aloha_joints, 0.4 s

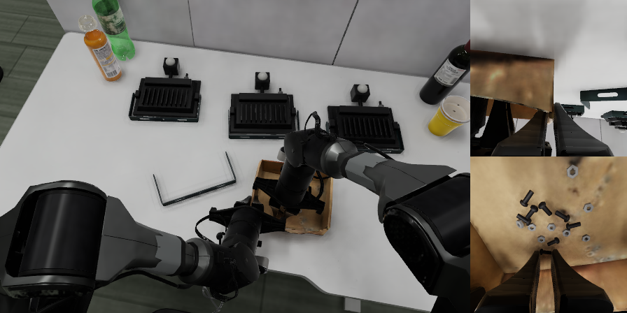R joints 37 119 -68 12 55 39, 243 -85 18, -23 6 -97, -21 -98 -1, 11. L joints -76 118 -57 78 48 38, 240 -20 51, 73 -4 -68, -2 100 -8, 6. Camera 13 -28 705, 45 9 -89, 19 -98 0
[-1.329, 2.064, -0.991, 1.358, 0.843, 0.664, 0.06, 0.652, 2.083, -1.187, 0.202, 0.962, 0.684, 0.11]

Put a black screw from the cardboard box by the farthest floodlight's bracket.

[-1.329, 2.064, -0.991, 1.358, 0.843, 0.664, 0.03, 0.643, 1.996, -1.236, 0.176, 1.101, 0.713, 0.07]
